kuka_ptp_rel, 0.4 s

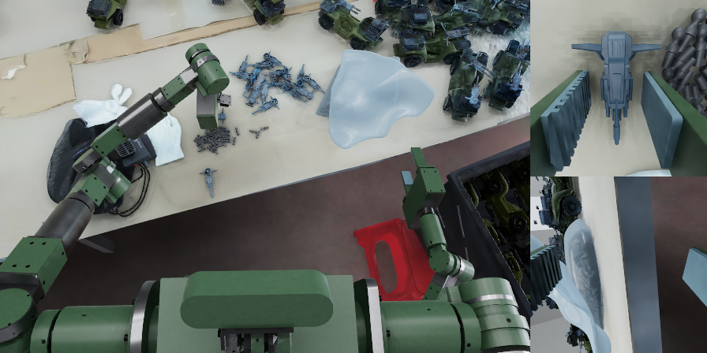R joints 72 -97 -63 -125 38 46 53, 400 -399 15, 93 0 -37, -37 3 -93, 86. L joints -140 -94 145 -78 -40 110 29, 545 116 17, 0 -1 -100, -100 -2 0, 34. Camera 20 -3 1099, 31 -2 -95, -2 -100 1

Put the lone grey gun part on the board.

L: PTP_REL {A1 0.25, A2 0.24, A3 -0.06, A4 -0.34, A5 0.12, A6 -0.13, A7 -0.22}
L: GRIP(27.2)
